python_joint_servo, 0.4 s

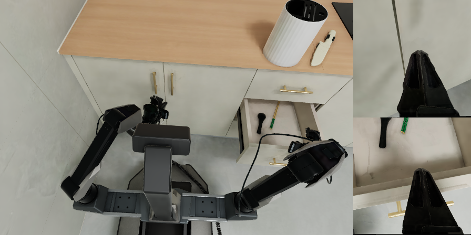R joints -62 94 -28 -16 34 -37, 229 -555 -2, 75 -18 -64, -23 -97 1, 0. L joints -36 148 -52 -79 12 -4, 457 34 -76, 88 -39 -28, -41 -91 0, 0. Camera -172 -39 797, 53 1 -85, 5 -100 2
right.servo_j([-1.080, 1.645, -0.483, -0.283, 0.586, -0.640])
right.gripper.move(0.000)
left.servo_j([-0.632, 2.576, -0.909, -1.371, 0.212, -0.073])
left.gripper.move(0.000)

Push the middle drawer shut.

right.servo_j([-1.368, 1.833, -0.361, -0.453, 0.845, -0.913])
